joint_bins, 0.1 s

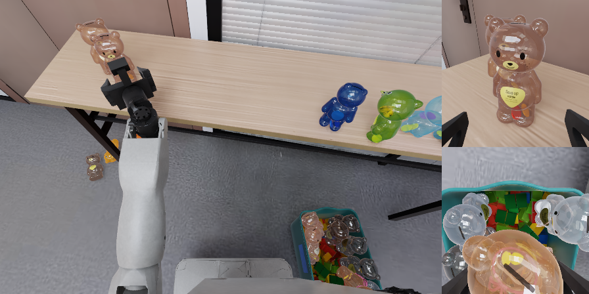R joints -12 -75 96 94 89 9 19, 48 -474 378, -7 -1 -100, -6 100 0, 75. L joints 2 3 1 -108 6 25 -31, 648 339 856, 87 49 -9, 49 -87 0, 89. Torso joints -453. Base. Camera 159 58 1321, 48 0 -88, 0 -100 0

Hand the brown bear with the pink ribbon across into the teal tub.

135 137 121 111 133 128 125 181 128 128 128 128 128 128 128 255 128 128 128 128
